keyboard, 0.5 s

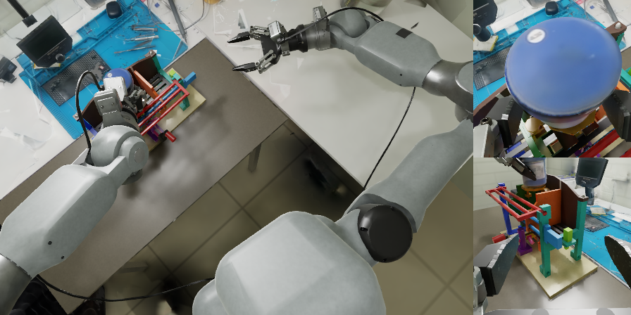R -11 860 509, -97 17 -16, -16 0 99, 80. L -282 846 403, -24 67 70, 96 7 26, 63. Camera 1074, 0 96 26, 100 0 0

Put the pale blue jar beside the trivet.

L> a1 r2 w1 z24
